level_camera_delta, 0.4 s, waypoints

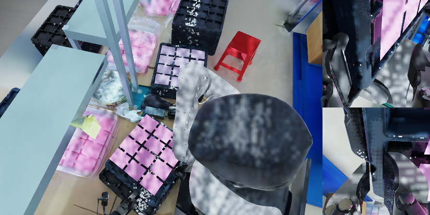R 150 1038 230, 20 97 13, -79 8 60, 12. L -128 1006 31, 52 51 69, 25 -86 45, 49. Camera 1146, 0 89 45, 100 0 0

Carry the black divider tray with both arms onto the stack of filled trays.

R481500487502494503488 L457502471482505503501
